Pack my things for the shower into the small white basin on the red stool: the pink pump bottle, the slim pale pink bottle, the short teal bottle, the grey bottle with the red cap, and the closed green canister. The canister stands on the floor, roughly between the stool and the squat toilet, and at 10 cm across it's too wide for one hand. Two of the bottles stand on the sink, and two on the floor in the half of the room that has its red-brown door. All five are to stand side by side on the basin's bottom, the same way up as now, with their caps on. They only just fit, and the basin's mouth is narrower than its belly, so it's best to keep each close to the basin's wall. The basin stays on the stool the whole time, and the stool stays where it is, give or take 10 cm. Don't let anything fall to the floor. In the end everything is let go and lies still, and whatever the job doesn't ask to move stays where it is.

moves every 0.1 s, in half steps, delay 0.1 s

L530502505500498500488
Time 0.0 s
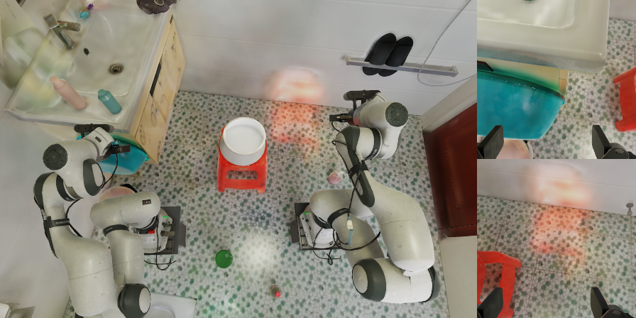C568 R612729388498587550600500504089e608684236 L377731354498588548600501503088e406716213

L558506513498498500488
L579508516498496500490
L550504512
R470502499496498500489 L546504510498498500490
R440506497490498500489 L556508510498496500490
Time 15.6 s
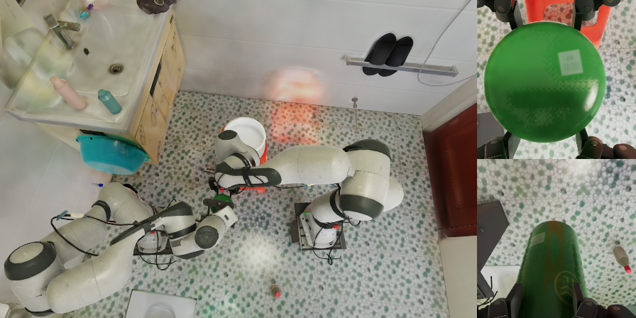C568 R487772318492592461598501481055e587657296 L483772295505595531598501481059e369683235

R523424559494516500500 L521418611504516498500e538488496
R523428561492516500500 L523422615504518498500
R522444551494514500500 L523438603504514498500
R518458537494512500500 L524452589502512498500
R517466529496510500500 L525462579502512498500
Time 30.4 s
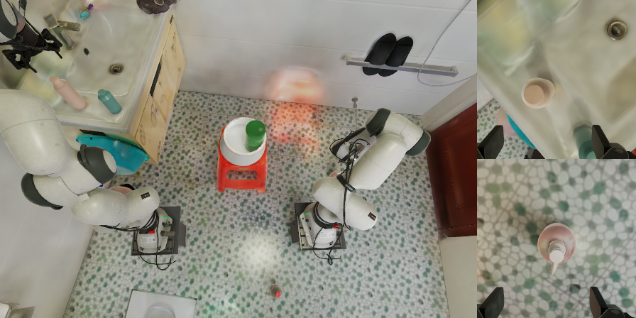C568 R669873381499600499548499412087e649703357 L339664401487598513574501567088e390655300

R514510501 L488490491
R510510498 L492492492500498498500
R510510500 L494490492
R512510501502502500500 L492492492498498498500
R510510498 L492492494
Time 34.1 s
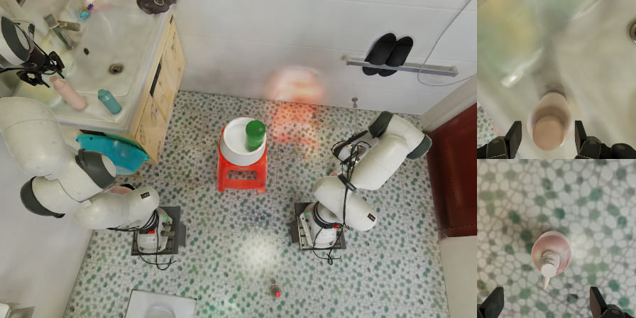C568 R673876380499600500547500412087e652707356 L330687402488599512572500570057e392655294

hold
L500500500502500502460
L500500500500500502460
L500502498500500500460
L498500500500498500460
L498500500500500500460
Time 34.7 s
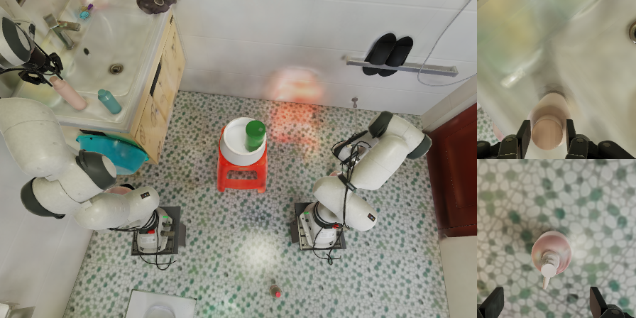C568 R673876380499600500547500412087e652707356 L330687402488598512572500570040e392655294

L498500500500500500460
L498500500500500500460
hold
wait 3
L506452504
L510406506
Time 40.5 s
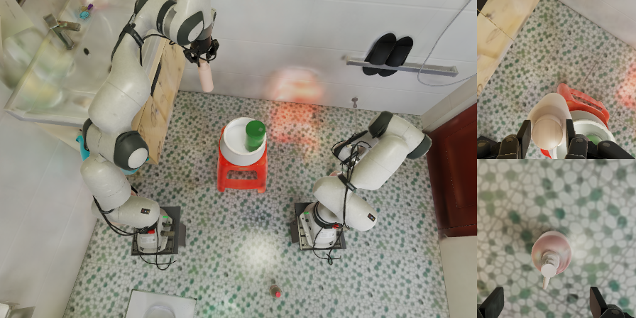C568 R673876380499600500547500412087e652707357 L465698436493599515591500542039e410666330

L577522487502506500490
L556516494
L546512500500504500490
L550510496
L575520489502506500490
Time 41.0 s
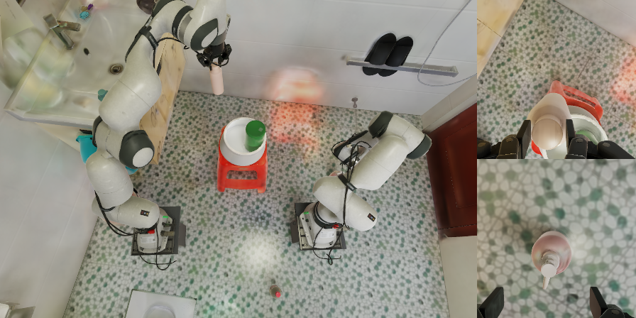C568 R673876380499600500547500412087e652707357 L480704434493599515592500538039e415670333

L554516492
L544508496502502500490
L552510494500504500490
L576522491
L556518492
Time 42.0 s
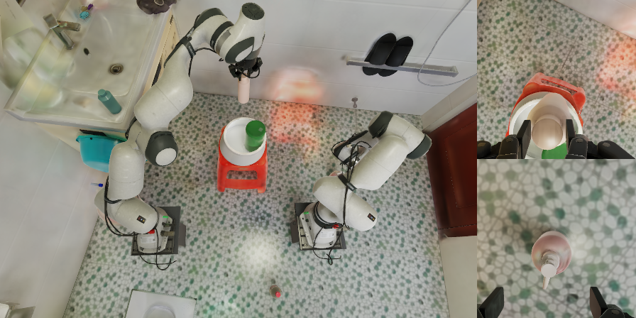C568 R673876380499600500547500412087e652707357 L510717430494599515595501532039e432683341

L530530493502502500490
L547548484502504500490
L539536486
L516536491
L502546492
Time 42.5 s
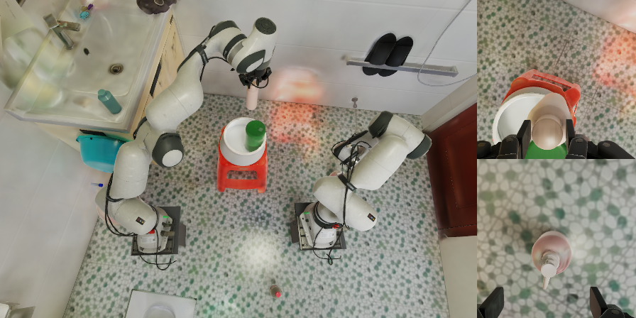C568 R673876380499600500547500412087e652707357 L517726429494599516595501531039e434686341

L507568484
L509550484
L503532488
L498526490
L498532490
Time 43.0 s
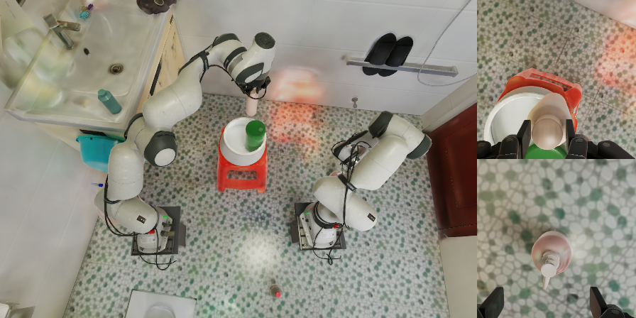C568 R673876380499600500547500412087e652707357 L517739427494599516595501531039e430681340

L502526492
L500514492
L500510492
L500510492
L502510494
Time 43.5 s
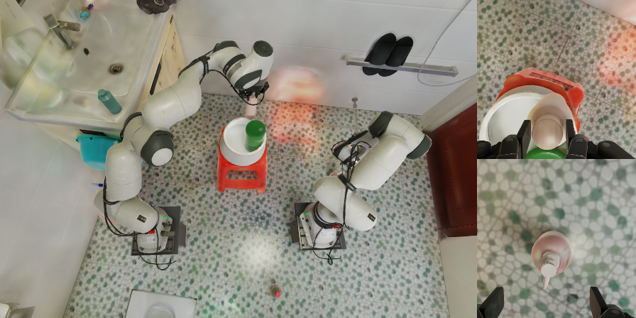C568 R673876380499600500547500412087e652707357 L517746426494599516595501530039e428680339

L502508494
L502508492
L500506494
L500500494
L502494496
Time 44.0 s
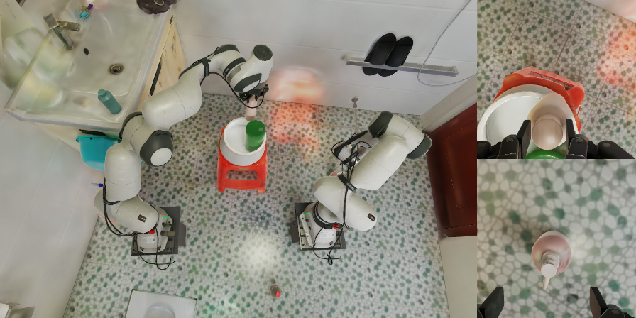C568 R673876380499600500547500412087e652707357 L517748425494599516595501531039e427679339

L502492496
L502494496
L502494496
L502496496
hold
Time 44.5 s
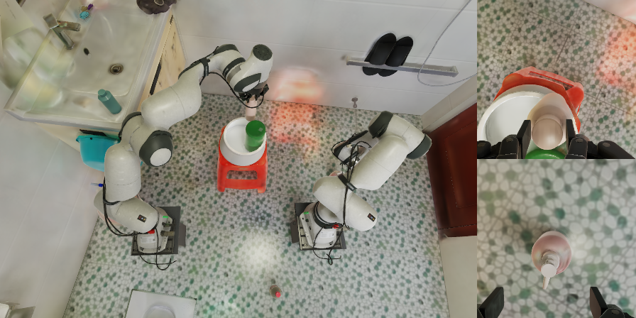C568 R673876380499600500547500412087e653708357 L517748425495599516595500530039e427678338

hold
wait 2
R500530502500500500491 L497504486
R502560502500500500491 L491510470
R502582504500500498493 L490512460
R504554504 L491506474
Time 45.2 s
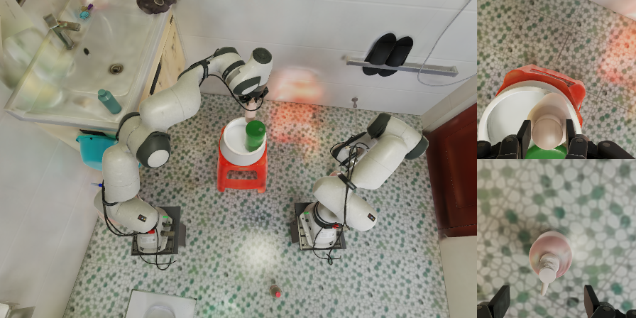C568 R673887380500600500547500412078e654715358 L516749420494599516595500530039e425676336

R504544506500500500490 L495512486
R504552506500500502490 L496522490
R502576504500500502492 L497528484500502500490
R502564502500500500490 L499532488
R504538504502500500490 L498536496
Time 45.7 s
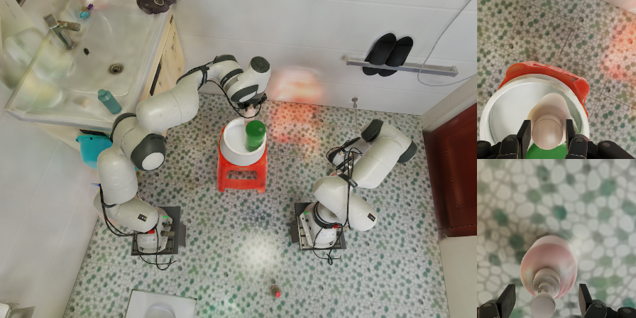C568 R673902380500600499547500412068e656729361 L515754416494599516596501530039e423673334

R504510506500500500490 L500550502
L502558504
L502564504
L502560502
L502546502
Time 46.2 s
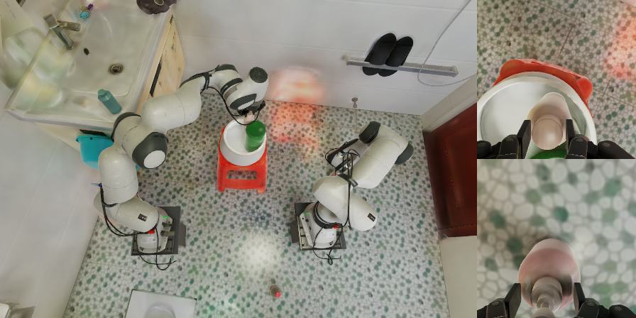C568 R674903381500600500547500412057e656733361 L515769416495599516595500530039e424675336

L502534502
L500528504
L502528502
L502526502
L502518502
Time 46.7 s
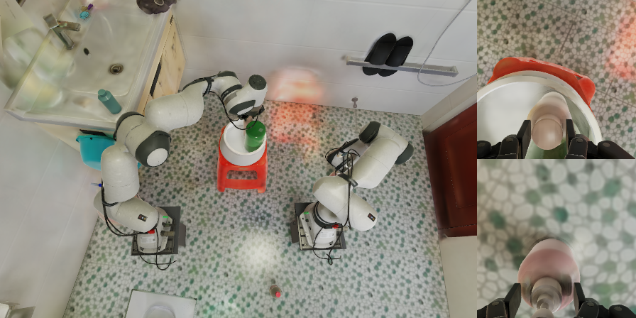C568 R674903381500600500547500412057e656733361 L515776416495599516595500530039e425676338

L502510502
L502510504
L502512502
L502516502
L502518502
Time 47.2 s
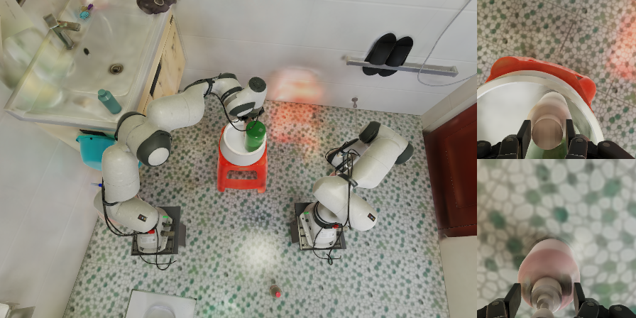C568 R674903381500600499547500412057e656733361 L515779416495599516595500530039e425677338

L502510504
L502504502
L502504502
L502504502
L502504502
L502504502
L500504502
L500504502
L500504502
R500500500500500500460 L500504502500500500514
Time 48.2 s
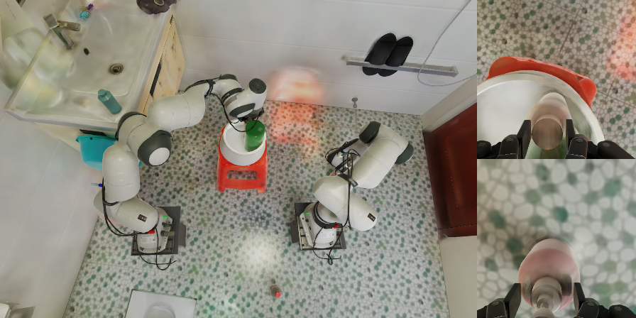C568 R674903381500600499547500412057e656733361 L515780416494598516596500530039e425678339

R500500500500500500460 L500504500500500500514
R500500500500500500460 L500504500500500500514
R500500500500500500460 L500502500500500500509
R500500498500500500463 L500496500
R500502496500500500470 L500496498
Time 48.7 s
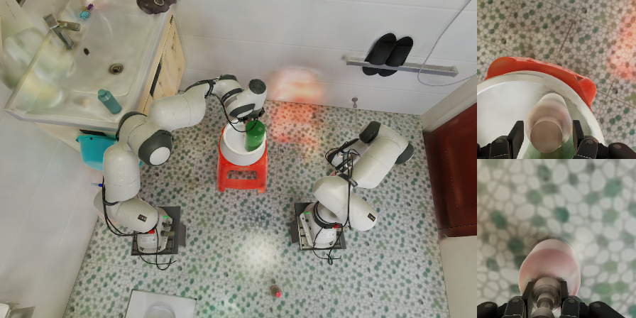C568 R674903381500600500547500412030e656732361 L515781416495598517596500530053e426678339

R500502498500500500470 L498498498
R500502500500500500470
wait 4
R500454500 L502466494
R500404500 L502432490
R498364500 L501406488
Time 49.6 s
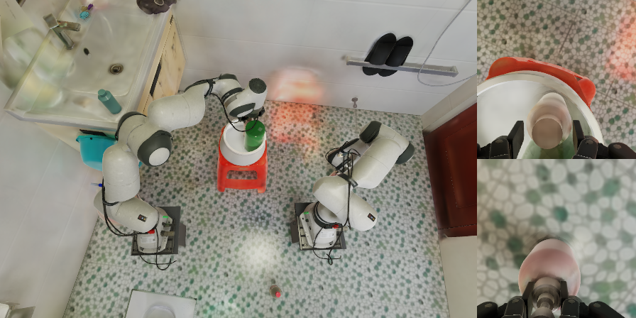C568 R674896381500600500547500412030e654726360 L515775416495598517595500530053e425676337

R496360500 L498410490
R479384511500492500490 L496426496496498500500
R465394522500486500490 L490428500496494500500
R453414532500484500490 L478440501496492500500
R455432530498484500490 L468456501496490500500
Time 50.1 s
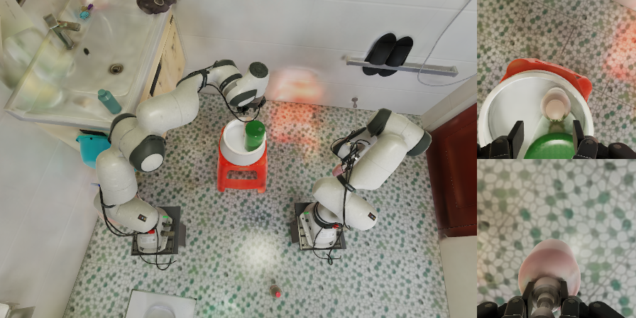C568 R668867386499600500554501416030e647700357 L513754415494599515594501533053e422671332

R459450528498482498490 L464472502496488498500
R473464519500488498490 L476482503498490498500
R471458521500490500490 L474480501496490498500
R469454521500486500490 L468478501496488498500
R457442532500482500490 L454472508496486498500
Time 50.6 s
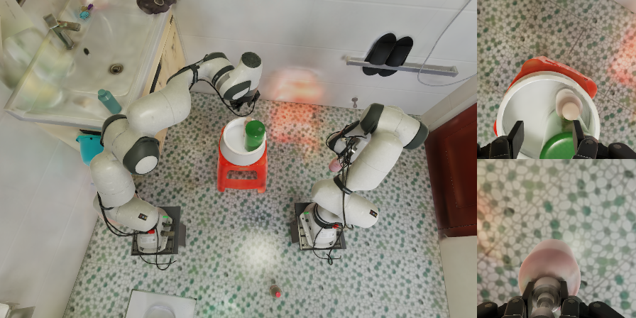C568 R660857392500600500565500424030e636689356 L505748415494599512590500543053e418668329

R465456524500488500490 L468480505498490500500
R469460517498490500490 L474486499496490498506
R473458521500486500490 L470484503496486498506
R454442534500482500490 L452474508494484498505
R463454524500488500490 L466478504496490498500
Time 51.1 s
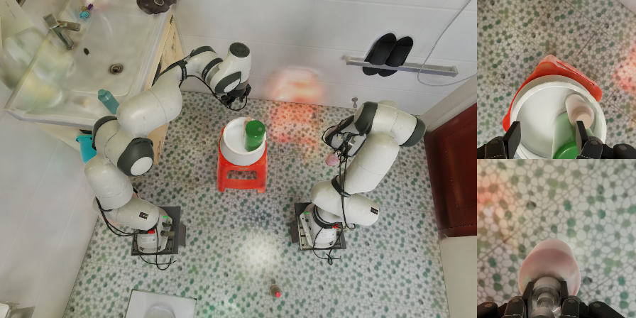C568 R649846400499600500575500434030e627681354 L494741417494600508584501554059e415665326

R471460519500490498490 L474484501496490498500
R471460521500486498490 L466486504498486498500
R455442532500482500490 L452476506496484496500
R465454522500488502490 L468480503498490498500
R475460517500490500490 L472484501496490498500
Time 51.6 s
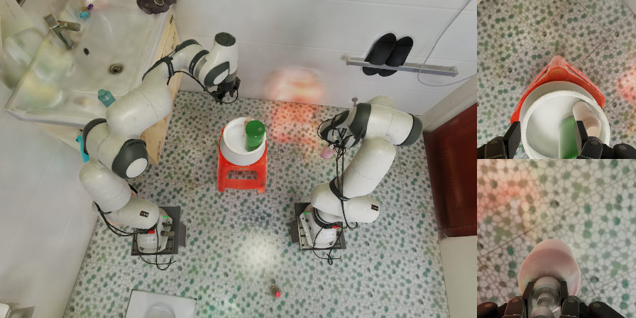C568 R640835406500600500582500443030e619674349 L485736418496600505578500563059e411663323

R471460521500486500490 L470484503496488498500
R450442534500482500490 L454474508496484496500
R463452526500488500490 L466478504498490498500
R473462519500490500490 L472484501498490498505
R471462523500486498490 L468484503496486496505
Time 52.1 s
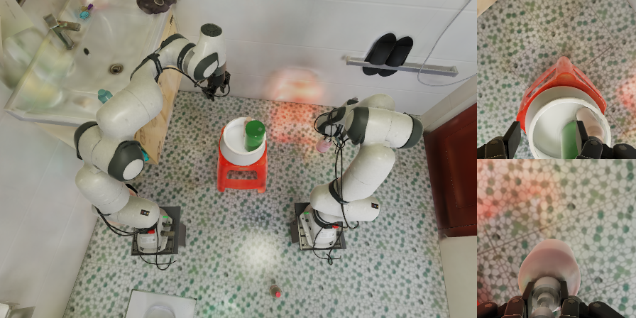C568 R633827411500600500588500453030e614669343 L477732419497600502571501571060e408661320

R454444534500482500490 L452476508496484496500
R463452524500488500490 L466480504498490498500
R471460519498490500490 L476484501498490498500
R471460523500486500490 L470482503496486496500
R452444536500482500490 L452474506496484496500
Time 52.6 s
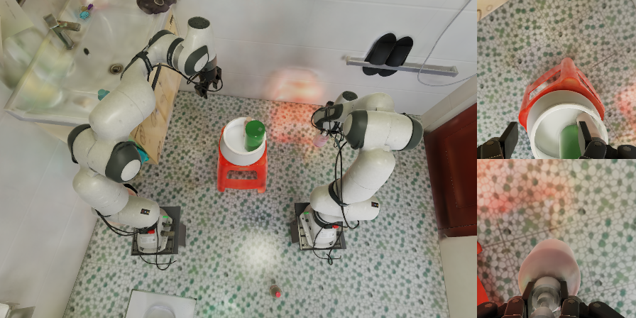C568 R624817418500600500594500466030e610666339 L467727420500600499561501579064e406660318

R465454522500488500490 L466480502498490496500
R473460519498488500490 L476484499498492496500
R469458525500486500490 L468484501498488496500
R452442536500482500490 L450474506496484496500
R465456520500488500490 L468480501498488498500
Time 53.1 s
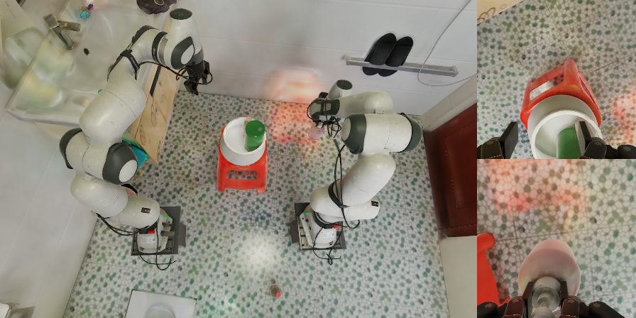C568 R614805426500600500598500479030e608664336 L457721421503600498551500586064e403659315

R471462517500488500490 L476484499498490498506
R469458525500486500490 L470482499498486496506
R452440536500482500490 L452474500496484494505
R465454522500488500490 L464480500498490496500
R473462519500490500490 L474486499498490498500
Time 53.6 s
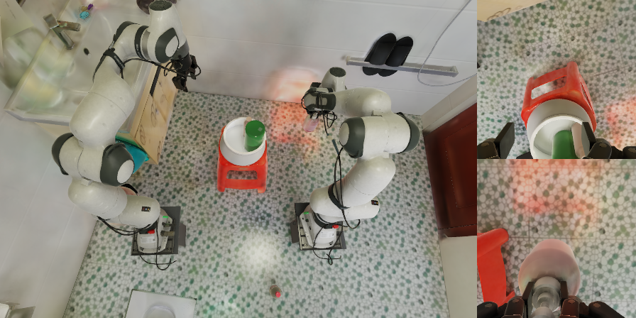C568 R605795433500600500600500491030e605663334 L447716421507600496541500591070e401658312

R469460523500486500490 L470484499498486496500
R452442534500482500490 L452474498498484494500
R465456522500488500490 L466478497500490496500
R471462517500488500490 L474484495498490498500
R467458523500484500490 L470484497498486496500
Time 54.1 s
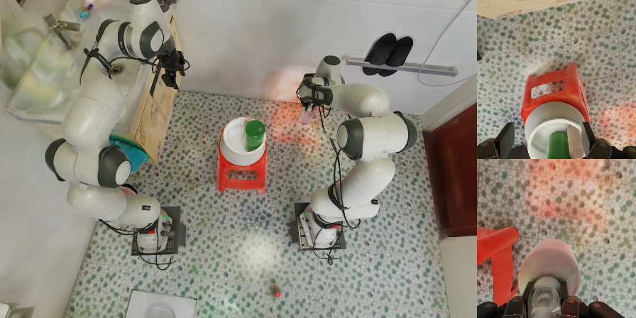C568 R597787438500600500600500504030e603663333 L440711420510599496530500595070e399657309

R451442532500482500490 L452476498498482494500
R465456522498488500490 L466480497500488496500
R469466517498488500490 L474484491498490496505
R461462520500484500490 L470484493498486496505
R441446525500480500490 L450476492498484494500
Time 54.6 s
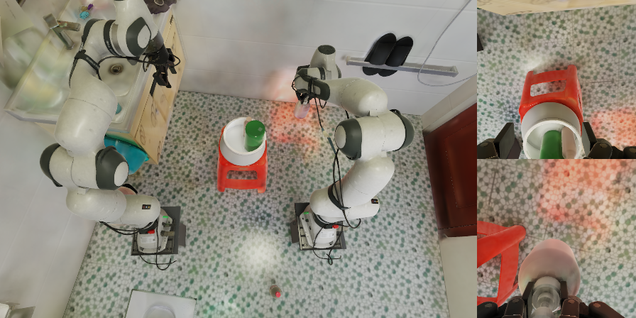C568 R587777445500600500598500518030e602663334 L430706420514599497517501599075e398656306

R459460514500486500490 L466482493500490496500
R463468512500488500490 L474486493500490496500
R455468514500482500490 L468484493500486496500
R433454517500478500490 L454474490500482494500
R454462510500486500490 L468482491500490496500
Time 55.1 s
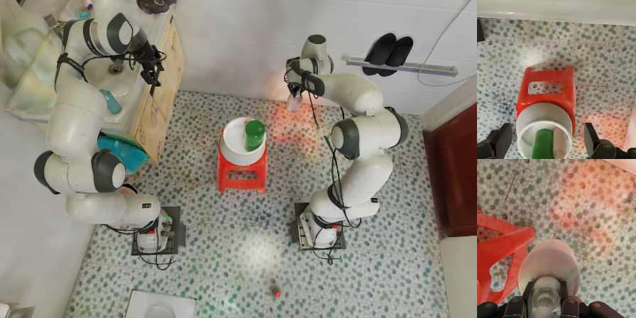C568 R574767449500600500594500533030e599664336 L419701417519598499504500600075e396655302

R462472504500488500490 L474486493500490496500
R452474502500482498490 L468486493498486496500
R426462505500478500490 L452476488500482494500
R448470502500486500490 L469480487500490496500
R458478498500486500490 L476484489500490496505
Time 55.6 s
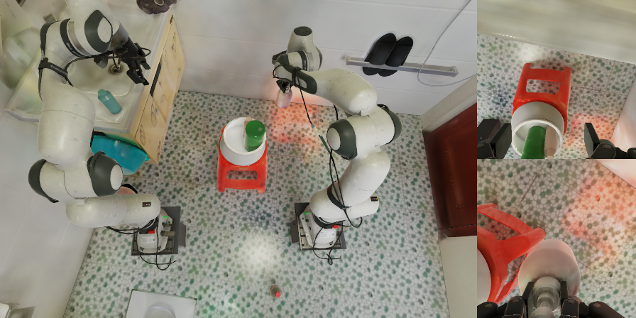C568 R561761450500600500589500546030e596665338 L410696414522598502493500600075e395655298

R448482496500482500490 L468486489500486496505
R422472493500480500490 L455478484500484494500
R448476494500486500490 L469482485500490496500
R458484492500488498490 L476486489500490498500
R447488486500484500490 L470486489500486496500
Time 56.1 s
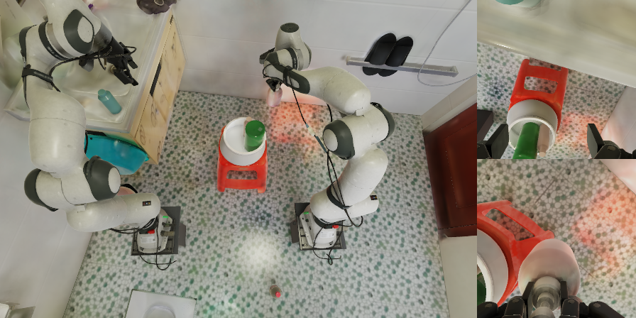C568 R549758448500600500581500558030e593667339 L403692411525597504482501598080e394655293

R421484480500480500490 L455478482502482494500
R447482486500486500490 L469482483502488496500
R460488488500488498490 L475486487500490498500
R449492484500484500490 L471486487500488496500
R423492473500482500490 L455478480502484494500
